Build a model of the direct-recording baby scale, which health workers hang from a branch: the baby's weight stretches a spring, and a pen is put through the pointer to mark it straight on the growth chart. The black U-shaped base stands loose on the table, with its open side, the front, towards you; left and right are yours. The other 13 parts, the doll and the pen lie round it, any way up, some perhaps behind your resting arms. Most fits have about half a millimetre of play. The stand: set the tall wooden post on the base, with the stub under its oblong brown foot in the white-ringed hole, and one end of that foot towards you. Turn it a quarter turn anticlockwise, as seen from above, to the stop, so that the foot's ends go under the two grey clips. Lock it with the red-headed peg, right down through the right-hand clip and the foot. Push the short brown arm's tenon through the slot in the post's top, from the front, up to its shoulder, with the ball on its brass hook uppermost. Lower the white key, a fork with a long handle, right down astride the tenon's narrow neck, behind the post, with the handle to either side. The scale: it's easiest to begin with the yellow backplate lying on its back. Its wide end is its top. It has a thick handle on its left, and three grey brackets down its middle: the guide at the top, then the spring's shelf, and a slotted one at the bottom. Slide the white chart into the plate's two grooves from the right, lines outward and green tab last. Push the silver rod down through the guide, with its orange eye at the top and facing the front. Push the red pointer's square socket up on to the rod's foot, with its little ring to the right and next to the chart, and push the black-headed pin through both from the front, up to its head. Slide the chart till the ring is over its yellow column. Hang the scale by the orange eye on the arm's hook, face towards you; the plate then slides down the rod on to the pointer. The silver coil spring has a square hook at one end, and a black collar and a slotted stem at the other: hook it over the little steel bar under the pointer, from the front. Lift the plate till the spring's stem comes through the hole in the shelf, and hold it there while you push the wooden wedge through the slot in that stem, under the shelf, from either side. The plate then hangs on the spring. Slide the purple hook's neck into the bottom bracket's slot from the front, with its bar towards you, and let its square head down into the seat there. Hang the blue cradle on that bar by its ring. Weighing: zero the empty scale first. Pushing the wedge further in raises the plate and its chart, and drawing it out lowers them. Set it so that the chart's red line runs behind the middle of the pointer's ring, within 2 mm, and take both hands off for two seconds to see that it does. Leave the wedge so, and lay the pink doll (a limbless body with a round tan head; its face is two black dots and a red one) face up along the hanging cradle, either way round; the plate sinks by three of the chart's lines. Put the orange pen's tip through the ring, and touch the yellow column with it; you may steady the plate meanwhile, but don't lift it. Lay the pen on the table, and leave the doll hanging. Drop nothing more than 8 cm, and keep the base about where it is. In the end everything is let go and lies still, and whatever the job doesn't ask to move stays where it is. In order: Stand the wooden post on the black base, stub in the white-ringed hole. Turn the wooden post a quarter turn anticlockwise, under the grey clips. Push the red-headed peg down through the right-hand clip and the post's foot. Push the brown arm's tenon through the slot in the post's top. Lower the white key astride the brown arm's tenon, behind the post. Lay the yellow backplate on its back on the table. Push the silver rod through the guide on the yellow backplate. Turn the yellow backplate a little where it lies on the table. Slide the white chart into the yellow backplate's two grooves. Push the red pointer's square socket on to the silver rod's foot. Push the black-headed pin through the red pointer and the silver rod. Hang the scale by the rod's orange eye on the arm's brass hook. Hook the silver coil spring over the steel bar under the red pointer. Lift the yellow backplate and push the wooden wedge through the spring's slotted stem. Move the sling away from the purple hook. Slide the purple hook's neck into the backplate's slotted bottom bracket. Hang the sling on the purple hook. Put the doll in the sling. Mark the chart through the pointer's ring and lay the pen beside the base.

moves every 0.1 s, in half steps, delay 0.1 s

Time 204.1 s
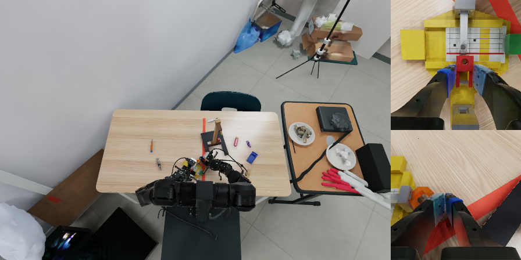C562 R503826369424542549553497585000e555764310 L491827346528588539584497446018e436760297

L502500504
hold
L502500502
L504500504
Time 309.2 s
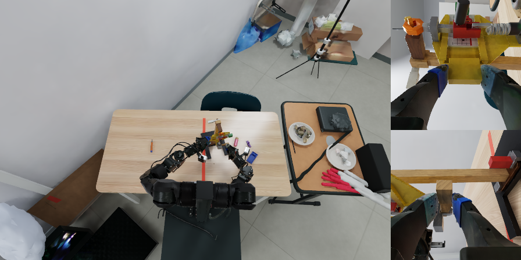C562 R544797380448505586507600499015e542769297 L519775380584501554501600496034e441758313

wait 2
R502498500500502500514
R502500500500500500512
R502500500500500500509
R500496504
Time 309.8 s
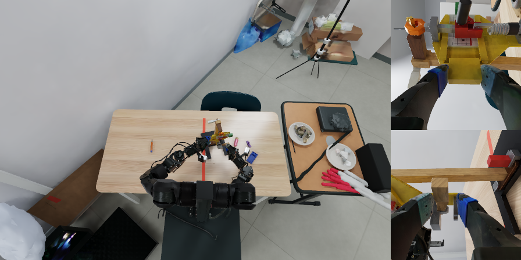C562 R544798379448505585507600498026e542769297 L520775380584500554502600496034e441758313

R502496504
R502496502
R506498494
R511498483
R527498467500502496500
R540498454498504494500
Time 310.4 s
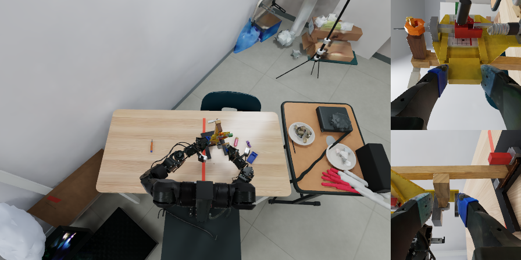C562 R545797376447505585507600498026e543769295 L520775380584500554502600496034e441758313

R553504466487510471532
R559510481480516449532
R566502493479518437519
R562506491477516437500e518498455
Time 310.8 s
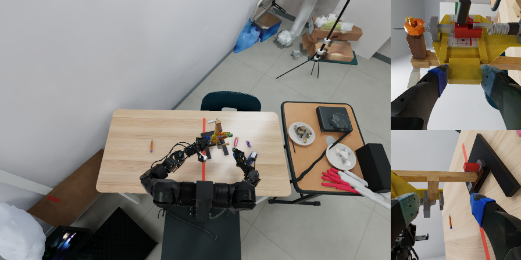C562 R558800371462532587536592482057e543769287 L520775380584501554502600496034e441758313

R560504493477516437500e528498455
R558508489475514435500
R558502491477514437500
R558504491477514437500e527496483
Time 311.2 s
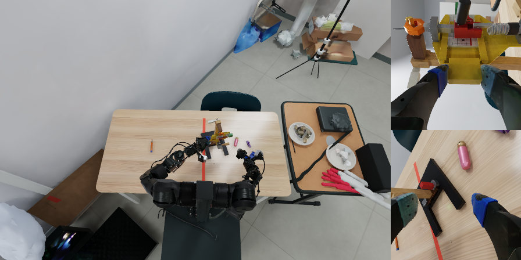C562 R570802368494559581568562461058e547769281 L520775380584501554502600496034e441758313

R558504493477516437500e537496486
R556506491475514437500
R544504494480510449500
R538502498484510459500
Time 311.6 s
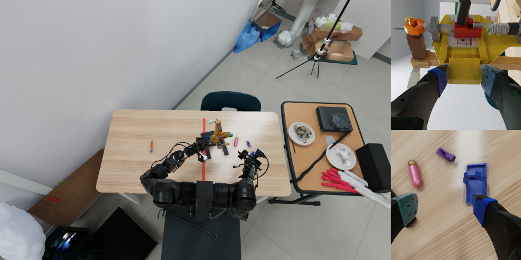C562 R582804366530567568581520445058e551769280 L520775380584501554502600496034e441758313

R530504501487508469500
R524504499489506474500e516500509
R518510503493504482500e512500509
R512518507498500490500
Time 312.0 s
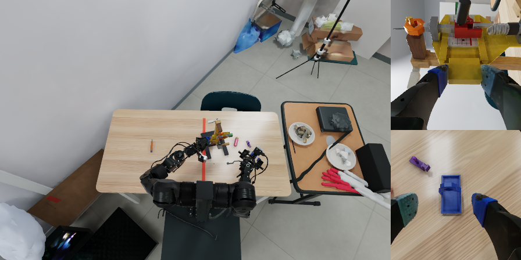C562 R587805366546565560580500439058e552769282 L520775380584501554502600496034e441758313

R506516508
R502512504
R500504506
R498502504
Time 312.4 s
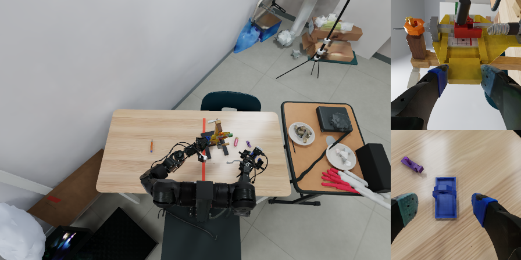C562 R589808366547565559579498439058e553769283 L520775380584501554502600496034e441758313

R498498504
R498498504
R498498504
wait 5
R500512508502498500482
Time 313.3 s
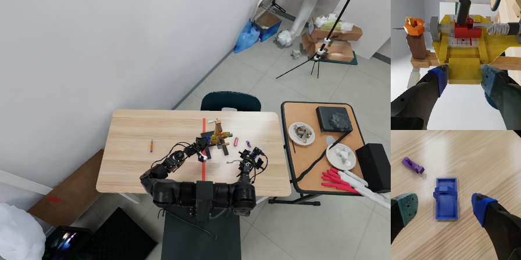C562 R589807367547565560579498439058e553769284 L520775380584501554502600496034e441758313

R501526514502496498482
R502522508500498500490
R500520506
R502518508
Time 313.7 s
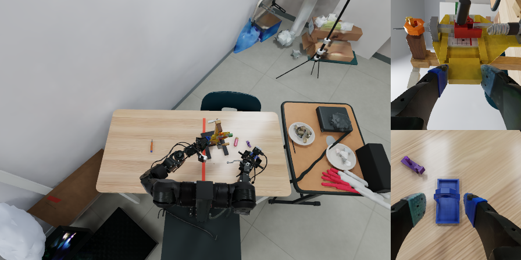C562 R589811369547563562581498441040e553769286 L520775380584501554502600496034e441758313

R502520506
R502514502
R502510502
R504512504
